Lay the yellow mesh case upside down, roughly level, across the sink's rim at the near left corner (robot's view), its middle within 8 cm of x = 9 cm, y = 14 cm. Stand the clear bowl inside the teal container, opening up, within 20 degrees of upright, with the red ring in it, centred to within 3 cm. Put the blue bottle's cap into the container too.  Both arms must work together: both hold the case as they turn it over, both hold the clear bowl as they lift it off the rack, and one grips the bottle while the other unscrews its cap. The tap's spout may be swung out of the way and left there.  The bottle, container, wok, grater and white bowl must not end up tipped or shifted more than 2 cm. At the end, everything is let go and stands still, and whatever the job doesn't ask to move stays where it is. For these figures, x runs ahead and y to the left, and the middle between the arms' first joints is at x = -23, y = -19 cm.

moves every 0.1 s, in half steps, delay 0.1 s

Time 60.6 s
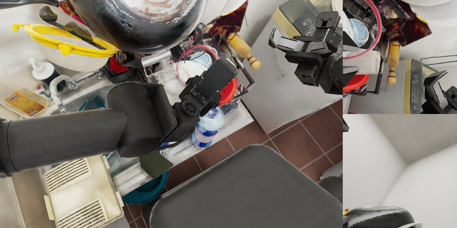C572 R564594332432427502438559551107e645580281 L529629321548551571575519436006e428572250

L501500498500500500494
L501500498500500500495
L501502498500500500495
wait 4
L508498501
L515494505
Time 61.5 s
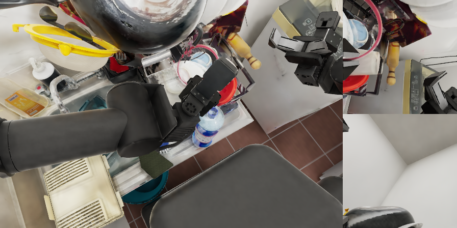C572 R564594332432427502438559551107e645580281 L529629321547551572575519437006e428572251

L525494498
L527494493
L531496490
L532496488e513518515
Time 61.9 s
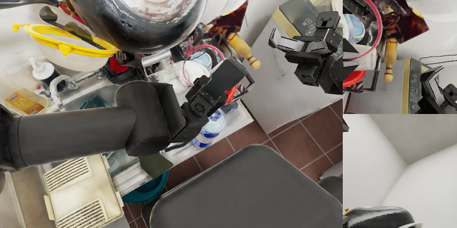C572 R564594332432427502438559551107e645580281 L534629320547552571575519437006e431572253

L524486485e507514508
L518476484
L510480493
L503490499
